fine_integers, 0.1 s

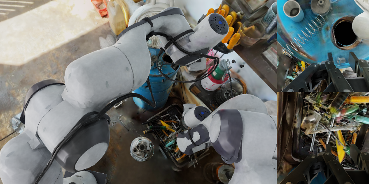R 408 -199 222, 3 4 -100, -82 57 0, 39. L 615 -73 567, 16 21 -97, 89 -45 5, 34. Camera 162 1 1286, 36 9 -93, 20 -98 -1
40755,-19853,22189,-14320,27460,338,3917,61520,-7337,56682,-25718,-15908,-3766,3352

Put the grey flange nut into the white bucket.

40744,-19851,22189,-14320,27469,339,3887,61945,-7089,55589,-25805,-15976,-3793,3402
